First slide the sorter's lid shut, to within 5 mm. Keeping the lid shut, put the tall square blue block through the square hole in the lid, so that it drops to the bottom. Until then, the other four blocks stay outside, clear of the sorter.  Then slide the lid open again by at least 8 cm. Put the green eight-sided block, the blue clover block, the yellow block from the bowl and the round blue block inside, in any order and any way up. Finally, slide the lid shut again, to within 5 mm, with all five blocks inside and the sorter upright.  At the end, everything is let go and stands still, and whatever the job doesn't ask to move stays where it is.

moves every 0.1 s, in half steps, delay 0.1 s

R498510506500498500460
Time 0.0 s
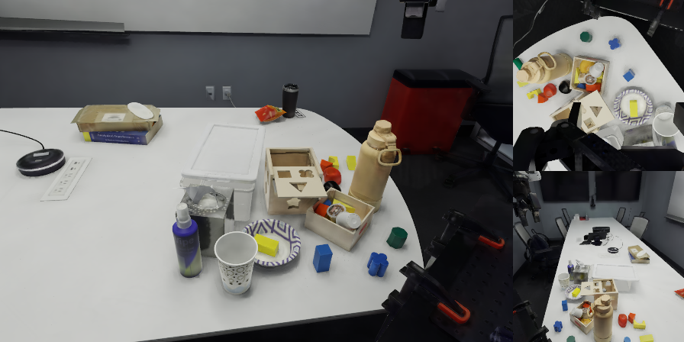C534 R553516354523596518453527416088e645441290

R494520510500498502460
R486552528498492504460
R480578542496486504460
R474610562492476506460
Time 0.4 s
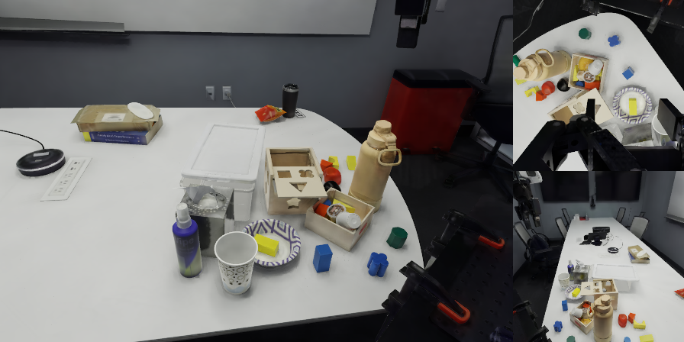C534 R552519356521596519454527416058e644440291

R469632576488468508460
R467646586486460510460
R465652588484456510468
R465654588484454510479
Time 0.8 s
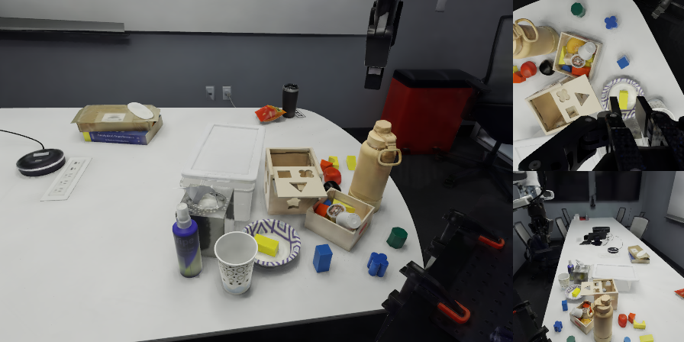C534 R546538365513598516466519408016e637437298

R463652588484452508489
R463654586484452506500
R461654586482454506500
R461648580484460504500
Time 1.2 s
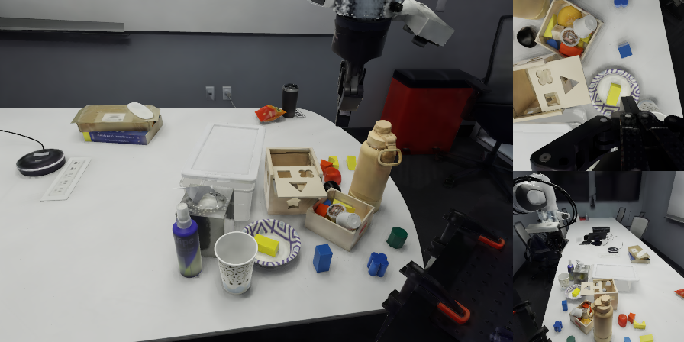C534 R542560376505599510487510401000e623435313

R459638576484466504500
R462612562488474504500
R468592550490480504500
R476566534494486502500
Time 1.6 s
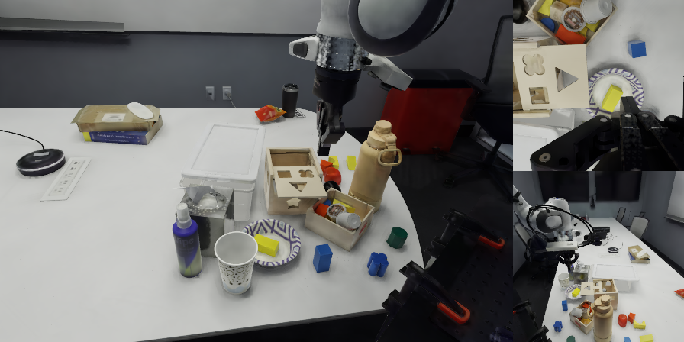C534 R538580384502600503504503400000e606438328

R482546524496492502500
R488524518496496502500
R490508514
R492498514
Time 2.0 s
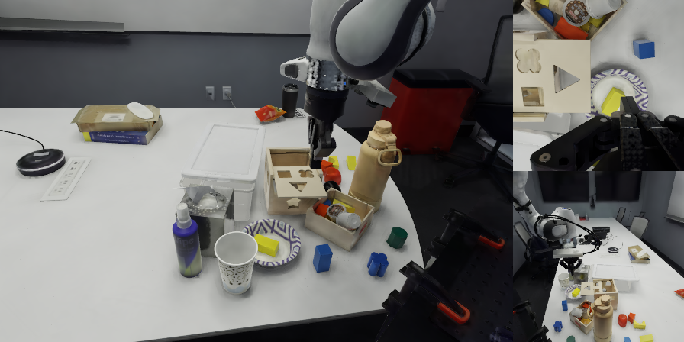C534 R537588387503600501508501400000e599441334

R494496512
R496496510
R496496510
R498496508
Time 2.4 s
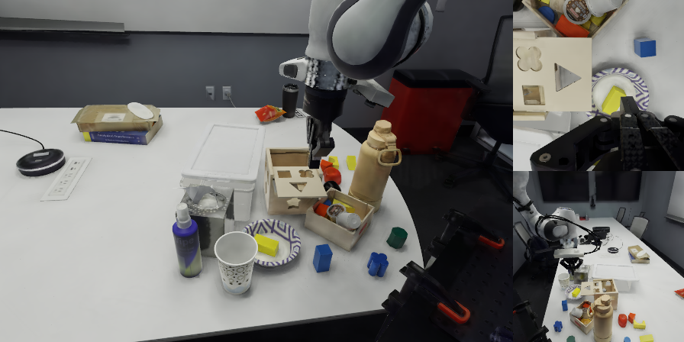C534 R536588387502600501508500400000e599442335

R498498506
hold
hold
hold
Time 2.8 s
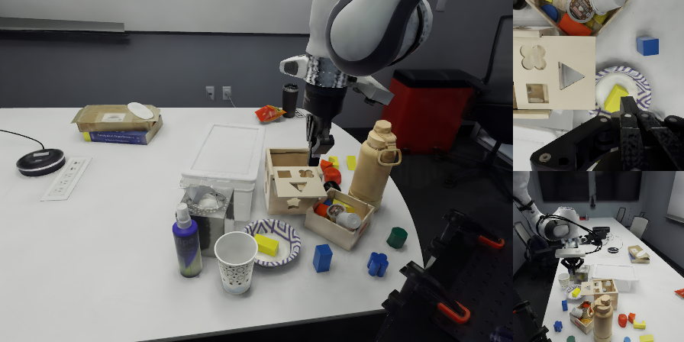C534 R536588389501600500508500400000e599442335

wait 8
R502512498
R502524498
R500560500
R498592502
R494622504
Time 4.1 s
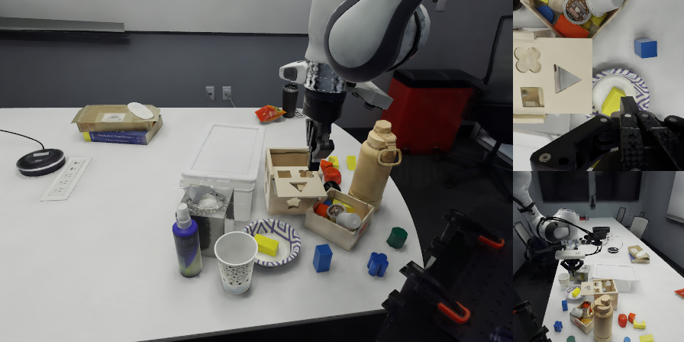C534 R536591388502600499508499400000e596443337

R492642506
R490642508
R488634512
R486598532
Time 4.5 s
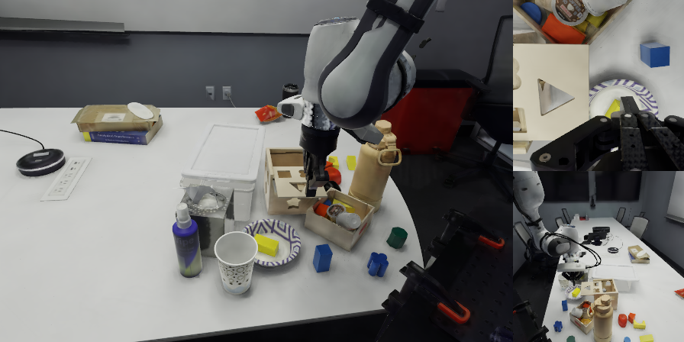C534 R537609387503600499508499400000e586451346

R486566552
R483534576504502504500
R483512594504500504500
R485502598
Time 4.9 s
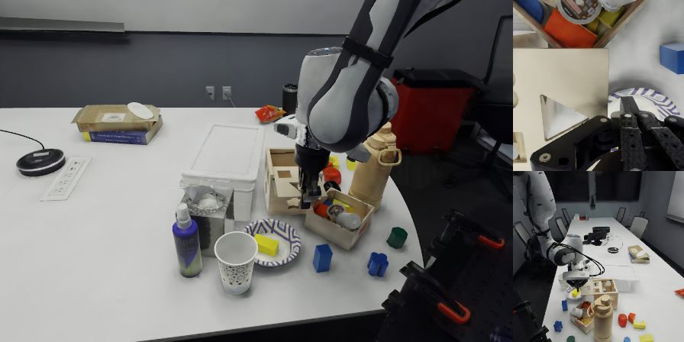C534 R536620393502600499507499400000e580460353

R489500596
R491500580
R491500566
R494502548
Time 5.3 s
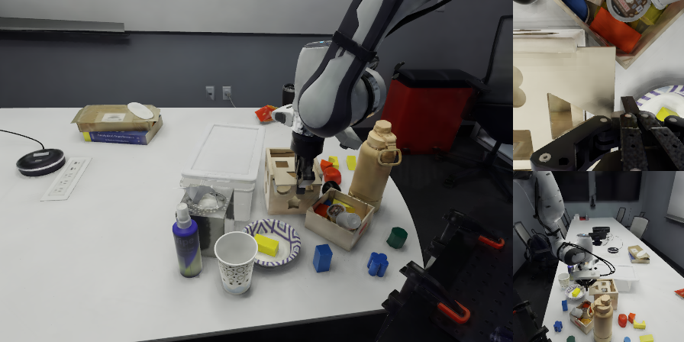C534 R535619406501600500506500400000e581463358

R494502538
R496502524
R496502516
R498502508
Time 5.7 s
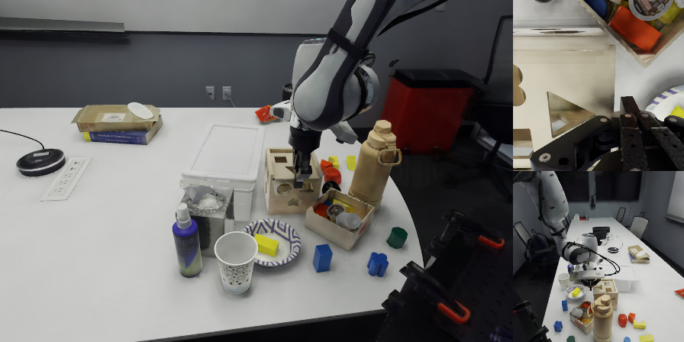C534 R534619411501600500506500400000e582464360

R500502504
R502500504
R502500504
R502500504
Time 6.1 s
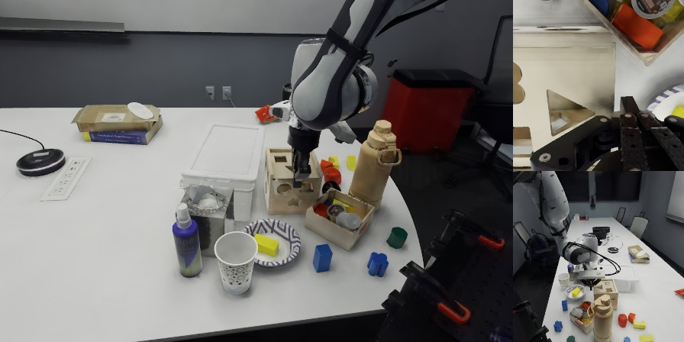C534 R533619411501600500506500400000e581465361

R502500504
R502500504
hold
hold
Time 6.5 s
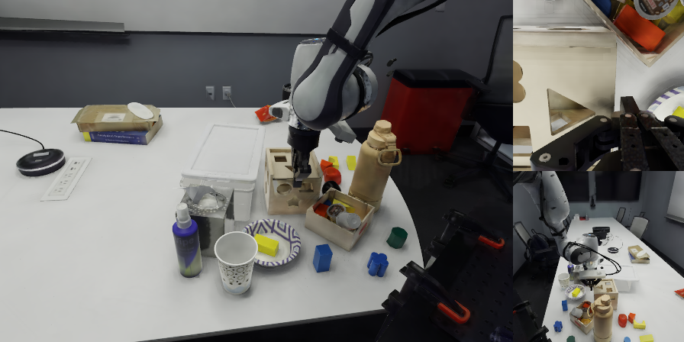C534 R533619412501600500508500400000e582465361

hold
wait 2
R506494484
R512488468
R512480460
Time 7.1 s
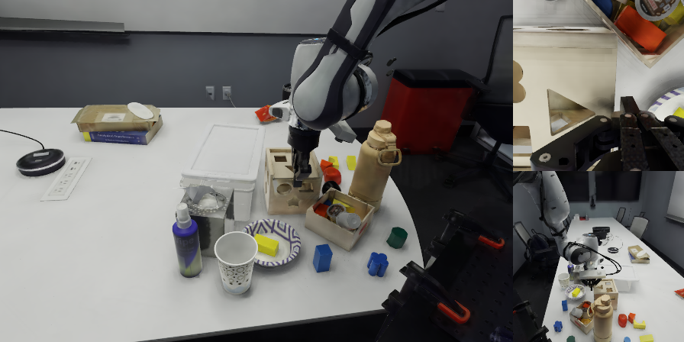C534 R534619412501600500508500400000e582465361

R512470454
R515458432502498502540
R519452412504496502540
R535466372504492502540
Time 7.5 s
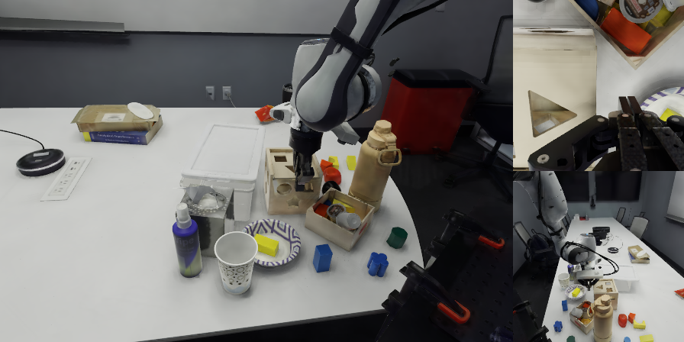C534 R535619407502600498509498400009e582463359

R549484338504488502534
R559504324504486502524
R565516325504486502515
R555524360506490504505
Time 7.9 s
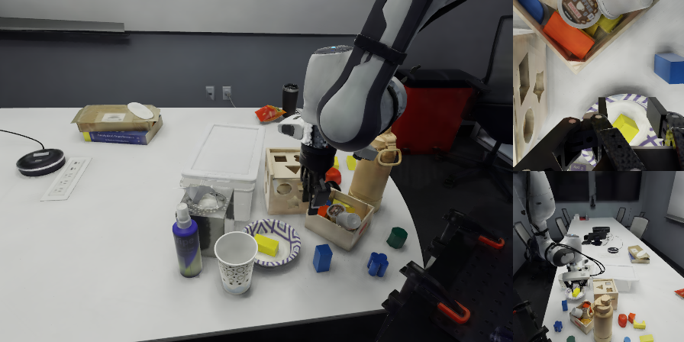C534 R539619386502600498516498401046e583458353

R545526396506494504500
R530524444506498504500
R520528478506500502500
R512520498506500502500
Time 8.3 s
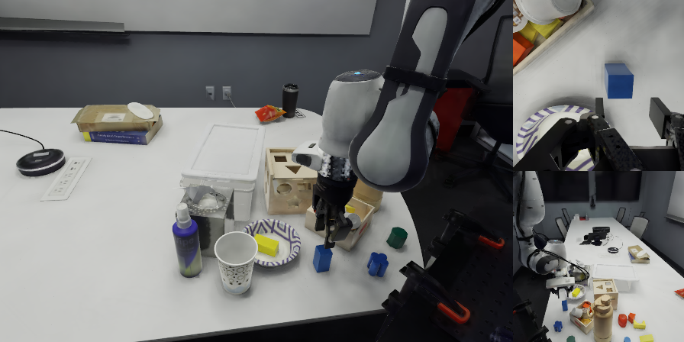C534 R545624370502600498521498402048e579458349

R510514506506502502500
R504506508506502502500
R502500508506502502500
R500498508506502502500
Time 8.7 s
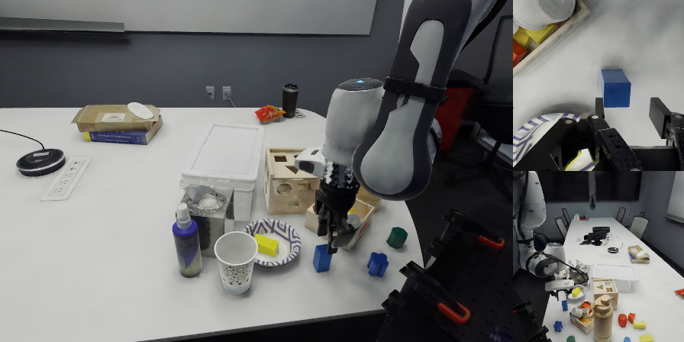C534 R546627369502600498521498402048e578460350

R500496506506502502500
R502498504
hold
R504498496
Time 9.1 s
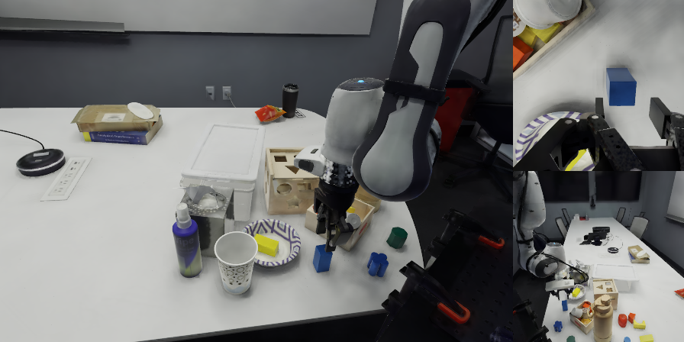C534 R545626371501600500521500402048e577460350

R506498496
R504498498
hold
hold
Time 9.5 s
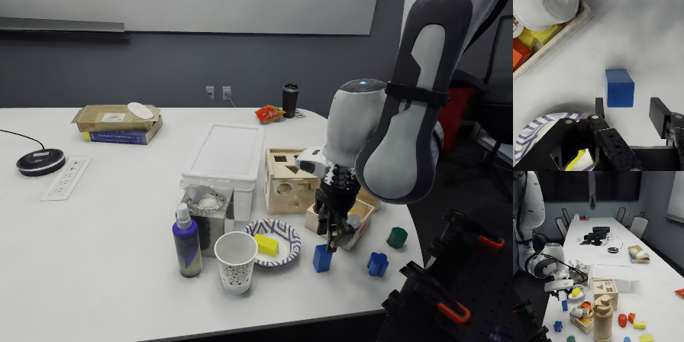C534 R546627370501600501520500402048e576460349

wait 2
R498512504
R496526508500498500500
R496550508
R496572508
R498574506
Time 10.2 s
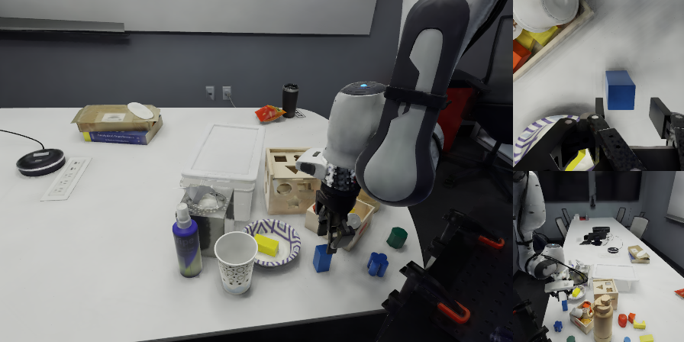C534 R546628370501600501520501402048e575462350

R500570502
R498550502
R494532504
R492518506
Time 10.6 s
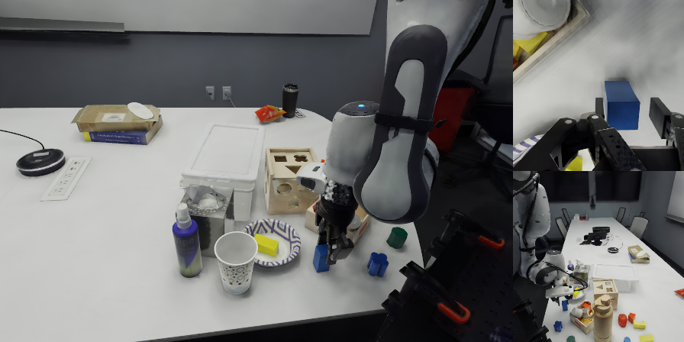C534 R548636370501600500520500402048e571469353

R490510506
R492508506
R494508506
R496508504
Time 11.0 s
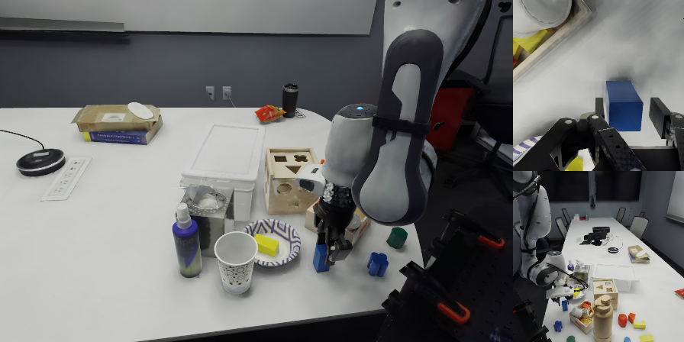C534 R547637370501600501520500402048e570470354

R498508502
R500506500
hold
hold
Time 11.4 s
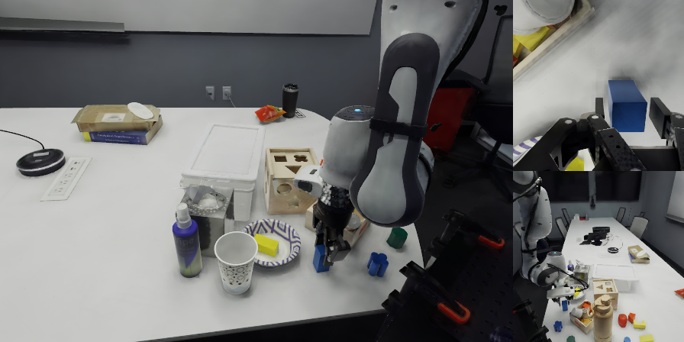C534 R546638370501600501521500402048e570471354

hold
hold
hold
R500498500500498500460
R500496500500498500460
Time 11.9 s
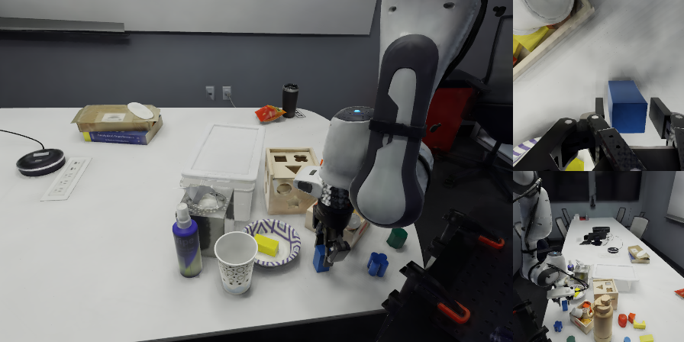C534 R546638370501600501521500402046e569471354

R500496500500498500460
R500496500500500500466
R500496500500500500471
R500496500500500500471
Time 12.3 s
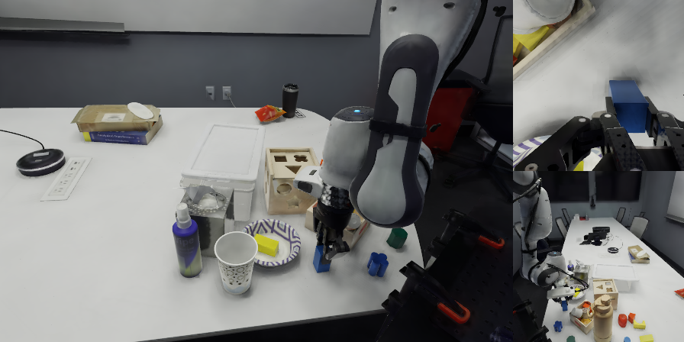C534 R546638370501600501521500402030e570471354

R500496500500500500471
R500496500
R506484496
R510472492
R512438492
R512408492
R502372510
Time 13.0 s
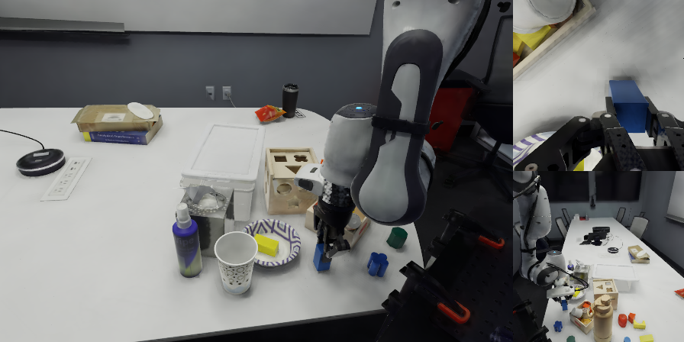C534 R546636371500600501521501402030e571468353

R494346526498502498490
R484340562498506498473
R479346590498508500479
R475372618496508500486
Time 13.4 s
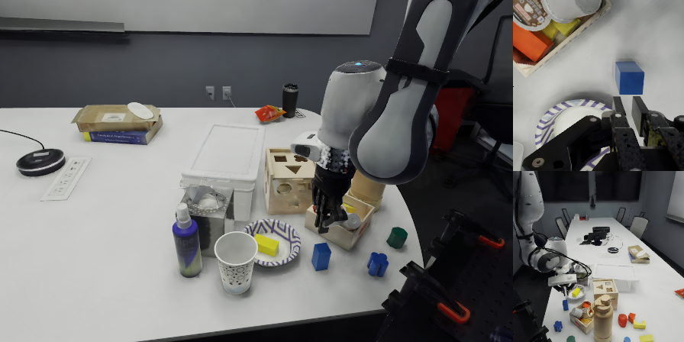C534 R543617376500600502520502402011e582455347

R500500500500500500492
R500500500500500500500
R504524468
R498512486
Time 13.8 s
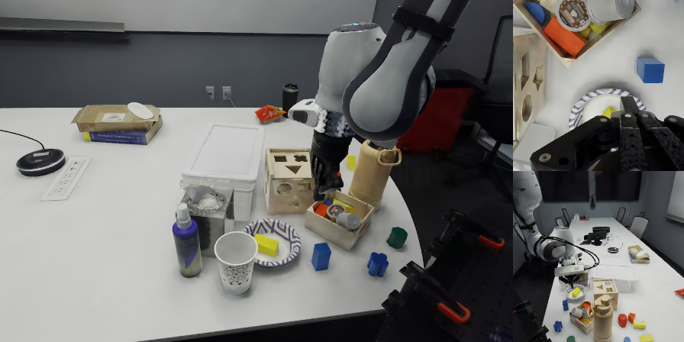C534 R542608384501600503520503402000e590449345

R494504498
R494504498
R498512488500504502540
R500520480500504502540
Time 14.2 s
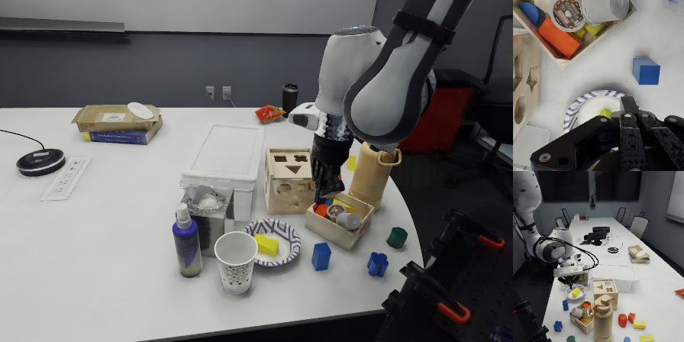C534 R542609383501600503521502402002e589450345

R508546454498502502540
R517570432496500502534
R519588428496500500524
R517596434496500500514
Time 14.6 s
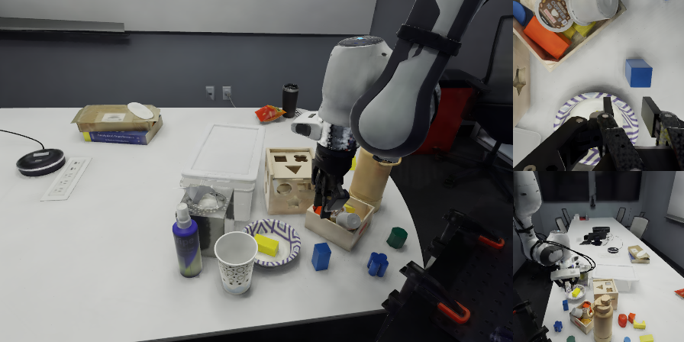C534 R543613378500600502521502402039e586452346

R510582458498502500505
R504568480
R502546498
R498528506
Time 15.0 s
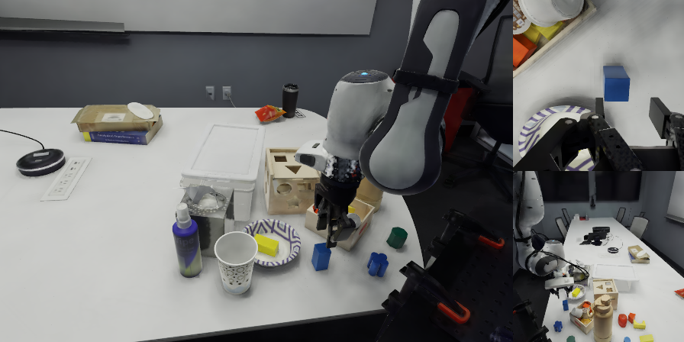C534 R545624370500600500522500402048e579458349

R496516508
R494510506
R494508504
R496508504
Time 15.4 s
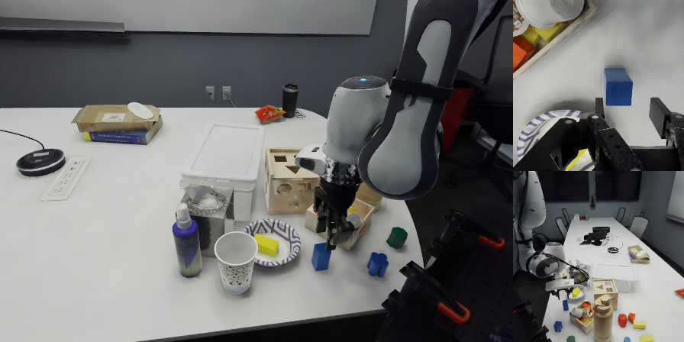C534 R545626371500600500521500402048e578460350

R498508502
R498508502
R500506500
hold
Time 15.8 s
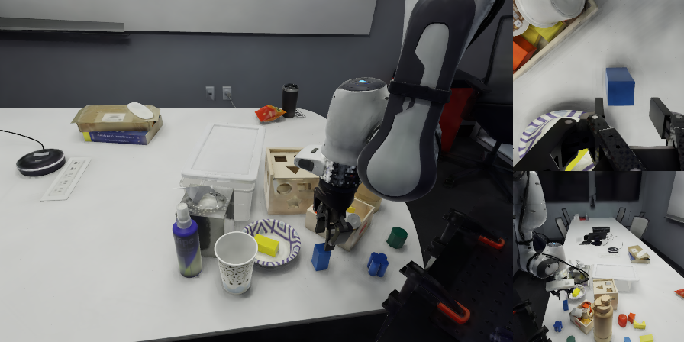C534 R545626371500600501520501402048e577460350

hold
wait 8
R498510504498496500500
R498522508498492498500
R498546508498492498500
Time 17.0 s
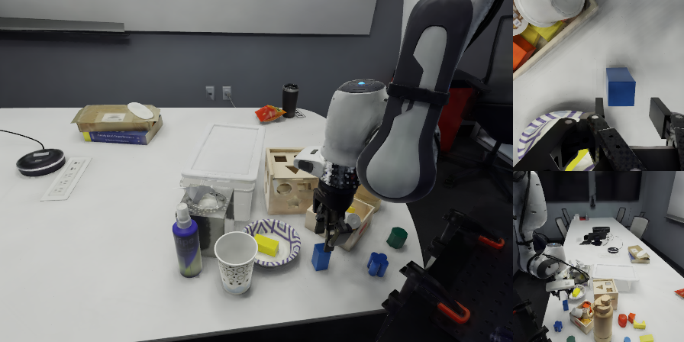C534 R545627371500600501521501402048e576461351

R502568508498494498500
R506572504
R508566500
R504548500
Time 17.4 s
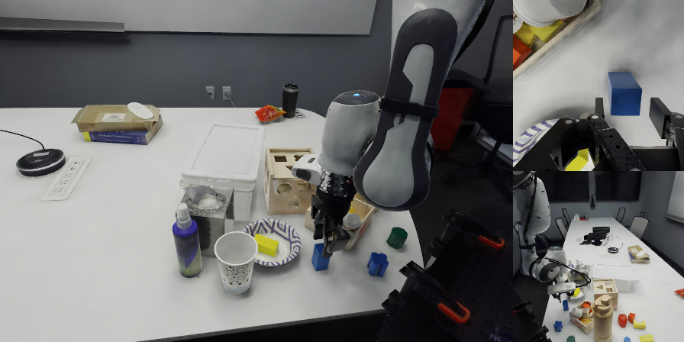C534 R545633372501600500522500402048e573466353

R502528500
R498514502
R498506504
R498504504
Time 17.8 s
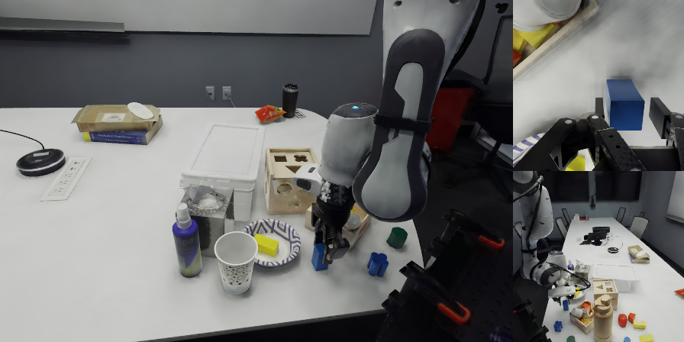C534 R546637371501600500522500403048e571470355

R500504502
R500504502
R500504500
R500504500
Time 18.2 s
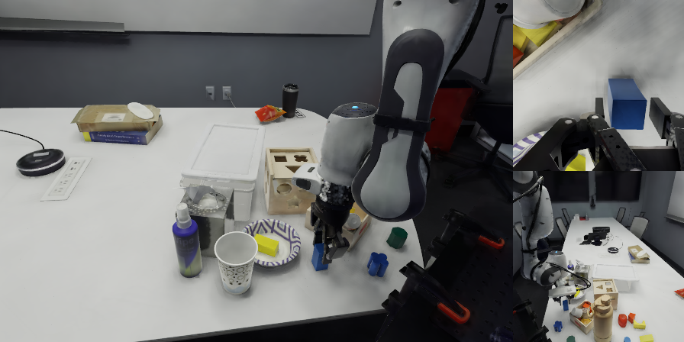C534 R546637372501600500524500403048e571470355

hold
hold
hold
hold
